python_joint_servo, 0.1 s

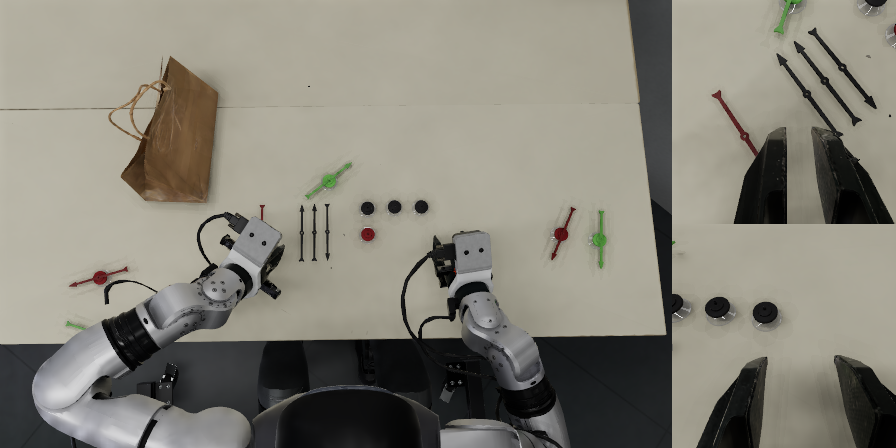R joints 2 -38 -2 -41 61 55 -28, 267 -173 48, 80 11 -60, 14 -99 0, 37. L joints -49 78 -53 -36 -96 37 27, 260 100 64, 52 -39 -76, -58 -81 2, 12. Camera 149 7 860, 18 0 -98, -2 -100 0
right.servo_j([0.033, -0.662, -0.031, -0.723, 1.063, 0.954, -0.489])
right.gripper.move(0.037)
left.servo_j([-0.855, 1.369, -0.921, -0.622, -1.677, 0.651, 0.465])
left.gripper.move(0.012)

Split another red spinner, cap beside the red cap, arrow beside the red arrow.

right.servo_j([0.122, -0.678, -0.266, -0.606, 1.107, 0.892, -0.479])
right.gripper.move(0.038)
left.servo_j([-1.035, 1.331, -0.953, -0.473, -1.339, 0.836, -0.117])
